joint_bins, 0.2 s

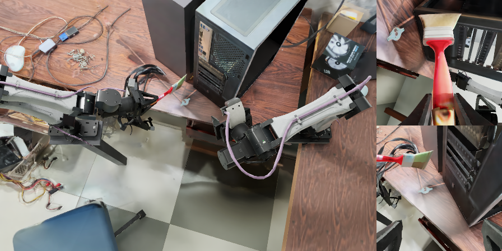R joints 115 100 82 -68 59 86, -5 -117 222, 77 39 -51, 45 -89 0, 74. L joints -87 67 23 21 -19 -105, 72 129 159, 37 -85 -38, 26 -30 92, 19. Camera -287 -6 979, 30 1 -95, 1 -100 -1

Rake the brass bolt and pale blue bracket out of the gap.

128 128 128 128 128 128 214 138 147 143 126 134 132 0
